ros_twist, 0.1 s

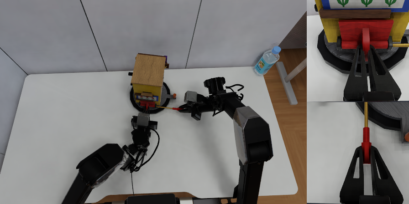R 418 -146 52, 15 77 -62, 98 -19 1, 13. L 426 5 50, 98 -18 -11, -18 -98 0, 8. Camera 72 -12 879, 42 -1 -91, -5 -100 -1

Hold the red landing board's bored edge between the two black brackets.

right_twist: {linear: {x: -0.003, y: -0.015, z: -0.002}, angular: {x: 0.00, y: 0.00, z: 0.00}}
right_gripper: {position: 0.000}
left_twist: {linear: {x: 0.000, y: 0.000, z: 0.000}, angular: {x: 0.00, y: 0.00, z: 0.00}}
left_gripper: {position: 0.000}
